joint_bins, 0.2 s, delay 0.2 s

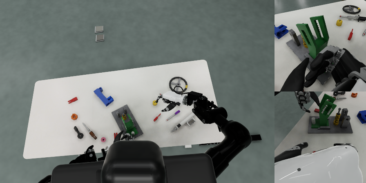R joints 60 -50 3 77 -70 12 26, 394 -172 170, -34 74 -58, 91 42 0, 54, tips -36 108 225, -28 177 203, -40 120 159, -60 125 150, -80 130 142. L joints 2 30 -37 -109 -110 19 2, 269 33 87, 77 -28 -57, -34 -94 -1, 58, tips 36 108 226, 29 181 206, 41 123 159, 61 128 151, 82 135 145. Camera 22 -29 1224, 41 -1 -91, -6 -100 -2

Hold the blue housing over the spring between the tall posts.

128 128 128 128 128 128 128 153 128 128 128 128 128 128 128 128 128 128 128 128 128 128 128 133 131 113 126 124 141 118 172 128 128 128 128 128 128 128 128 128 128 128 128 128 128 128
